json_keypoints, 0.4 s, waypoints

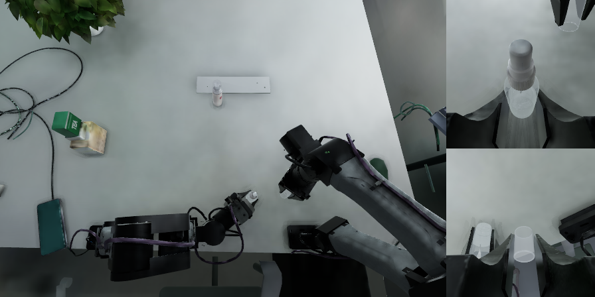R 131 -201 86, -3 -3 -100, -62 -78 4, 23. L 122 -101 31, 61 -78 -12, -79 -61 -1, 30. Camera 53 -6 729, 32 0 -95, 0 -100 0
{"right": {"points": [134.6, -197.2, 205.5, 144.6, -183.9, 84.7, 117.8, -217.7, 86.5]}, "left": {"points": [48.8, -7.3, 45.3, 102.3, -116.7, 31.3, 142.0, -85.7, 31.7]}}

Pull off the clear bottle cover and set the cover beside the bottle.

{"right": {"points": [143.5, -195.7, 155.4, 151.4, -189.3, 35.4, 139.1, -205.1, 35.4]}, "left": {"points": [48.6, -7.5, 45.2, 114.1, -107.5, 31.2, 129.9, -95.2, 31.4]}}
